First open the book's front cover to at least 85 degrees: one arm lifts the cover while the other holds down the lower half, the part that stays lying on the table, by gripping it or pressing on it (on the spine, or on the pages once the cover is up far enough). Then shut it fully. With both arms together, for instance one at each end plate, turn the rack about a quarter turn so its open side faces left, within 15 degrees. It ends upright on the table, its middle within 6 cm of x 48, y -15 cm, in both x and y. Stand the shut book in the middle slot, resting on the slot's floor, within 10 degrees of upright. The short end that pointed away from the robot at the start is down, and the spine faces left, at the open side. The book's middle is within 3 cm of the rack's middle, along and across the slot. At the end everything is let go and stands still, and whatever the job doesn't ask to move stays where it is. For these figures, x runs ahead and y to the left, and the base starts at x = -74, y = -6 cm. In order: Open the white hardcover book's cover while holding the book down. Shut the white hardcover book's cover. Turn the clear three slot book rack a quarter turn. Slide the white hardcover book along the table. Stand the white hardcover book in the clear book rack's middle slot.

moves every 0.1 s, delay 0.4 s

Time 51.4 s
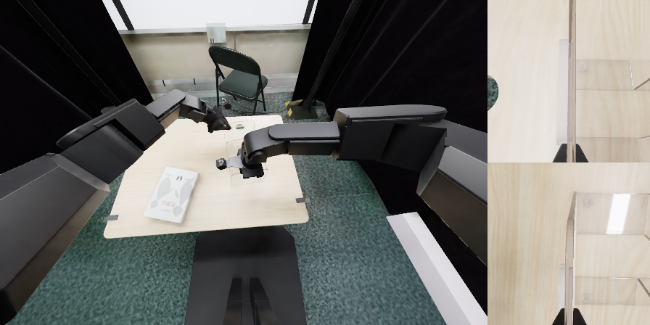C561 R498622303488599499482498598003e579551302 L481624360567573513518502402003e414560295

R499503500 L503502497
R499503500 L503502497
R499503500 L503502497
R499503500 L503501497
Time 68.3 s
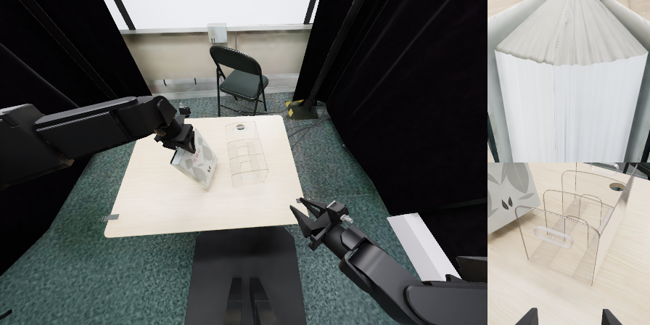C561 R531599272449541576583501555035e626566235 L449606318516599493594483470039e381540278

L505493513506528503490e510476516
L504492513506529504490
L505493512505528502490
L505495510504528501490
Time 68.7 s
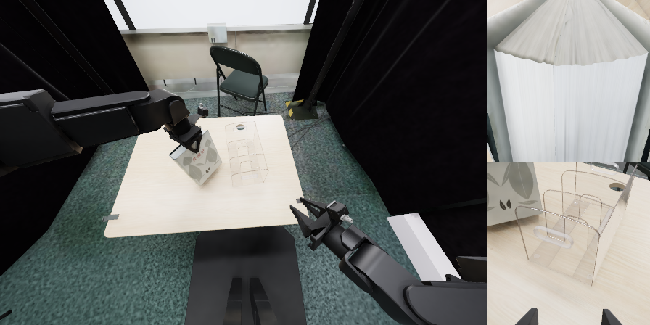C561 R531599272449541576583501555035e626566235 L452607320507599492577490437039e385536284

L503494511504526501490
L502493511504524501490e509482510
L502492511504513500490e506485508
L502491509503502500490
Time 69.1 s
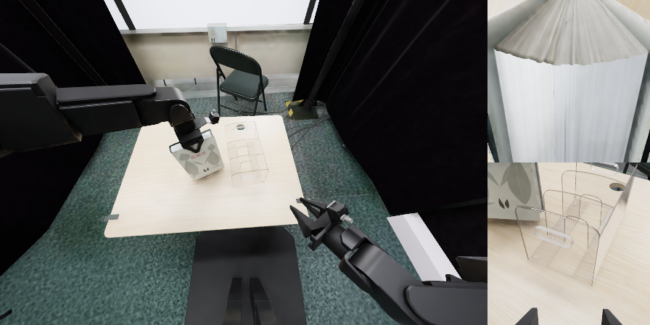C561 R531599272449541576583501555035e626566235 L453607321501600495542496409039e388530288

L502492507
L502493506
L502493506
L502493506
